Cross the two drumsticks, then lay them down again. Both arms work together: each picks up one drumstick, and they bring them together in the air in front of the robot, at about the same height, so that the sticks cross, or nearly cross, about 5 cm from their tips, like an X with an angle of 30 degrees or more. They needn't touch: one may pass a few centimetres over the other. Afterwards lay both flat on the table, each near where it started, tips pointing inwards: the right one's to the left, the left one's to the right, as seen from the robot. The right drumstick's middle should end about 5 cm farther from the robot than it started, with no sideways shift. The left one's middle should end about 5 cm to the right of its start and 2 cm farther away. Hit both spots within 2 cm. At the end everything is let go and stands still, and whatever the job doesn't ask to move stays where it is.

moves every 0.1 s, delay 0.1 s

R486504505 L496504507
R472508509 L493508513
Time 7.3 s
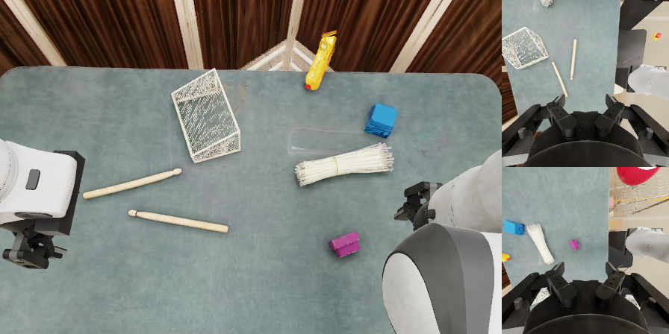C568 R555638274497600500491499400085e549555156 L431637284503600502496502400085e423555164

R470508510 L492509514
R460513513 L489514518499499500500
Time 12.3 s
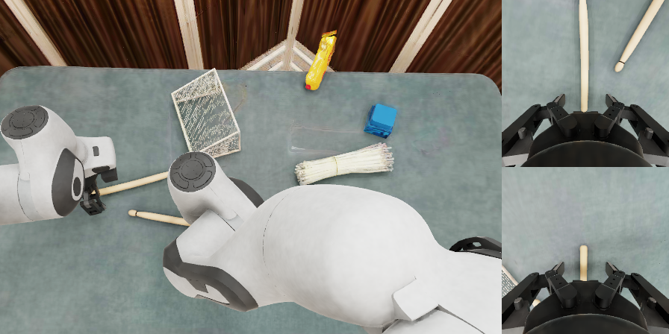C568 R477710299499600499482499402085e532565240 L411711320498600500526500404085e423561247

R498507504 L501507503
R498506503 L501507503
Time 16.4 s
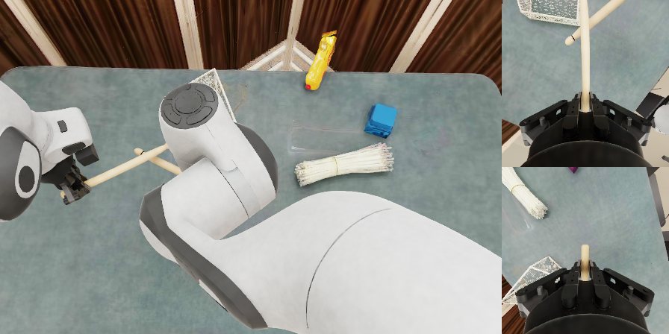C568 R482678310502600503454503411015e537555224 L418672311503600501544500410015e424547209

R497498500497503502490 L498501502499499503490
R497498501 L499500502
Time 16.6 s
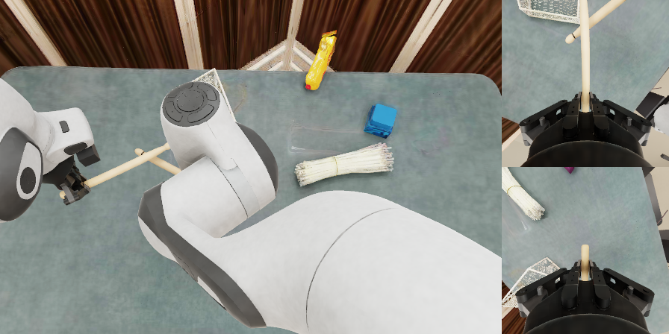C568 R482678310501600501452501412015e537555224 L418672310501600501545500411015e424547209

R498499502 L499500503
R499501502 L498500503
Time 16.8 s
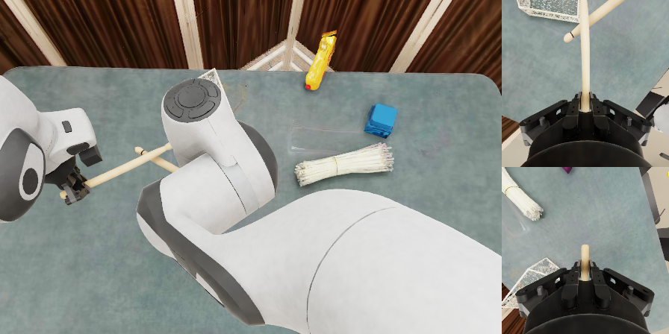C568 R481678310500600500451500413015e537555224 L418672310500600501545501411015e424547209

R499502501 L498500503
R499502500 L498500503
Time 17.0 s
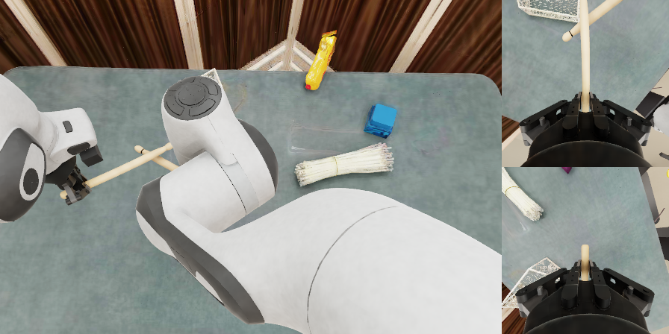C568 R481677310500600500451500413015e537555224 L418672310500600501545501411015e424547209

R499502500 L499501503
R499502500 L500501502
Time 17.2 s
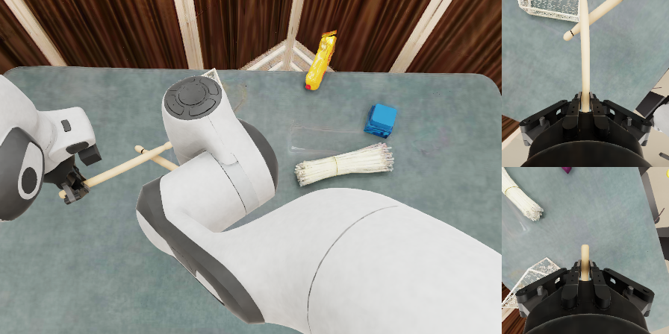C568 R481677310500600500450500413015e537555224 L417672311500600501546501411015e424547209

R499502501 L500502501
hold
